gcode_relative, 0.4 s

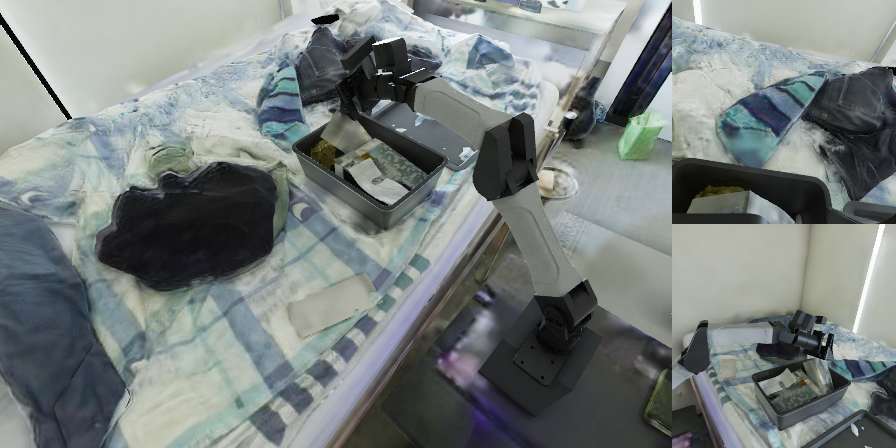R 670 -126 193, 92 -4 -38, 5 -97 22, 74. Camera 70 500 722, 48 -43 -76, -70 -71 -4

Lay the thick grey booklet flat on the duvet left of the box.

G91 G1 X-2.4 Y0.2 Z1.5 A-0.2 B0.4 C0.0 S73.6
